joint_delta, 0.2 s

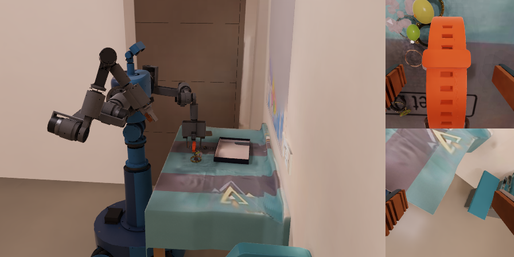R joints 74 -2 -113 106 126 -9, 217 -487 382, 57 0 -82, 48 -81 33, 68. L joints 4 100 -68 -86 89 10, 335 55 39, 0 0 -100, -100 -4 0, 68. Camera 517 -1776 818, -10 93 -34, 99 10 0

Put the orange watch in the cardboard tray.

L506498495507498495500
